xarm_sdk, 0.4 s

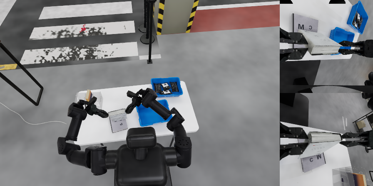R 450 97 212, -28 61 -74, 96 11 -27, 13. L 427 277 216, -8 -70 -71, -95 -16 26, 11. Camera -168 0 1443, 55 -2 -84, -6 -100 -2
right.set_servo_cartesian([450.2, 96.9, 211.7, -160.3, -37.9, 84.2])
right.set_gripper_position(100)
left.set_servo_cartesian([426.5, 276.6, 216.0, 159.7, -40.9, -66.8])
left.set_gripper_position(90)

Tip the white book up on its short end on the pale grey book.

right.set_servo_cartesian([459.7, 108.4, 214.6, -155.4, -38.8, 82.1])
right.set_gripper_position(98)
left.set_servo_cartesian([440.1, 270.6, 213.7, 153.5, -41.8, -63.1])
